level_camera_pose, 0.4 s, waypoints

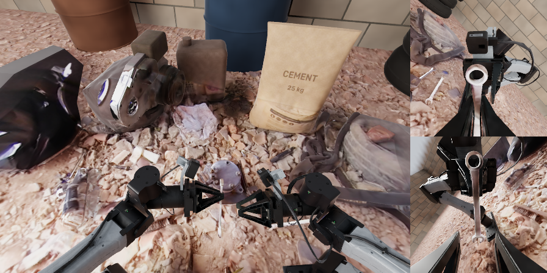R 87 537 198, -100 6 -5, 1 71 70, 41. L 23 509 224, 100 7 6, 10 -69 -72, 10. Camera 850, -2 77 64, 100 2 0
R522634300400506495501571570041 L506627306600507506510431428010

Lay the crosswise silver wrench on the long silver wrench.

R522630298400501494497566575042 L505621305600501506505435424000
